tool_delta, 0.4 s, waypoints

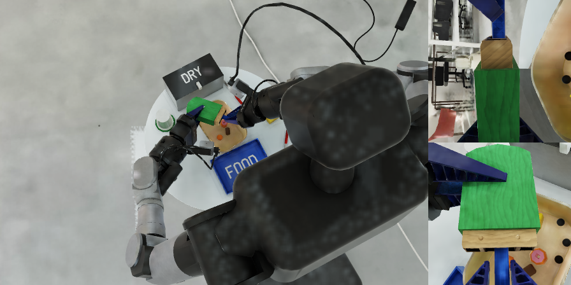R 43 1237 437, -71 70 4, 38 33 87, 20. L -36 1254 465, 54 30 79, -1 94 -35, 24. Camera 1377, 0 96 28, 100 0 0

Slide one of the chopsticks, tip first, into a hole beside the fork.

R498511478493503502499 L500500500500500500476
